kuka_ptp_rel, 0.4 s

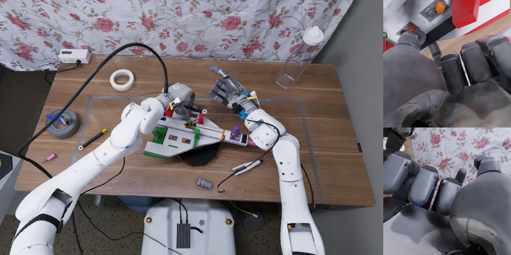R joints -41 -18 -6 -110 76 -40 -25, 664 -63 337, 46 79 41, -56 -11 82, 20, tips -37 -152 231, -34 -179 232, -13 -144 135, 8 -147 132, 28 -154 129. L joints 17 39 50 -111 38 22 -37, 598 11 177, 6 -14 -99, 98 -15 8, 7, tips -54 157 221, -55 172 222, -25 147 126, -5 154 128, 13 161 121. Camera 149 4 947, 43 0 -90, 2 -100 1

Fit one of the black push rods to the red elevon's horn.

R: GRIP(23.0)
R: SET_index({index_x -0.3, index_y -0.9, index_z 0.3})
L: PTP_REL {A1 0.11, A2 0.12, A3 0.06, A4 0.07, A5 0.01, A6 -0.17, A7 0.20}
L: GRIP(30.6)
L: SET_thumb({thumb_x -4.9, thumb_y -8.7, thumb_z 3.3})
L: SET_index({index_x -4.2, index_y 11.3, index_z 3.4})
